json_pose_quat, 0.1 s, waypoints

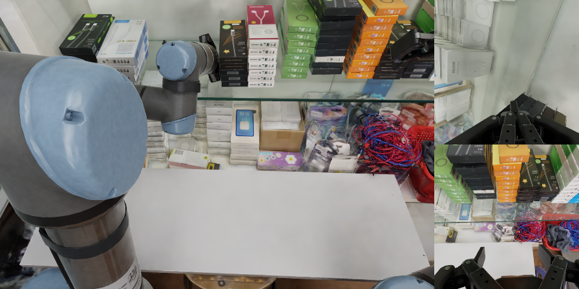R 377 -361 177, 49 0 -87, 0 -100 0, 88. L 639 29 20, 82 -23 -53, 57 25 78, 0. Camera -111 -7 518, 65 4 -76, 3 -100 -2
{"right": {"position": [0.377, -0.361, 0.177], "rotation": [0.001, -0.967, 0.000, -0.254], "gripper": 0.088}, "left": {"position": [0.639, 0.029, 0.020], "rotation": [0.440, 0.577, 0.655, 0.210], "gripper": 0.000}}

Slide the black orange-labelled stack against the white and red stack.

{"left": {"position": [0.640, 0.005, 0.018], "rotation": [0.437, 0.578, 0.656, 0.209]}}
